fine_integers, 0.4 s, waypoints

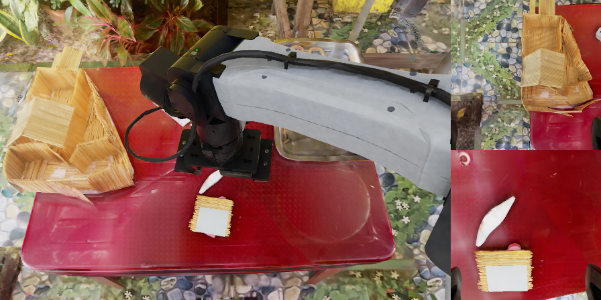R 248 -6 85, -1 -7 -100, -17 -98 7, 92. L 277 360 318, 47 1 -88, 1 -100 -1, 98. Camera 45 1 568, 45 -1 -89, -2 -100 0
24780,-586,8516,30574,-2648,-82,9179,27652,36019,31799,-30369,-133,-7543,9820

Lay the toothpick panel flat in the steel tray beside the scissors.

19453,2219,7591,30770,-3077,-448,9159,27652,36018,31807,-30369,-132,-7548,9820
